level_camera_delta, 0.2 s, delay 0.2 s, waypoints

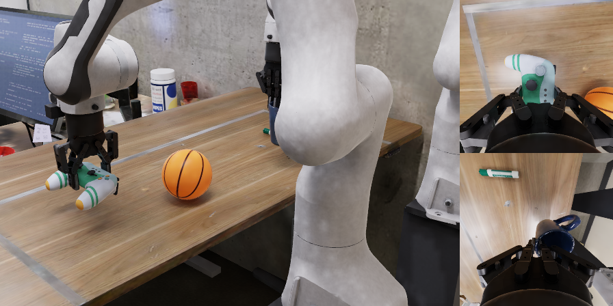R 115 413 1391, -9 98 -16, 73 -5 -68, 8. L -296 488 1090, 0 100 0, 72 0 69, 64. Camera 579, 0 37 93, 100 0 0

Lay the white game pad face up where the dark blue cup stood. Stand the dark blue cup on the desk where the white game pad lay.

R467478479501500500492 L500492463500515500460
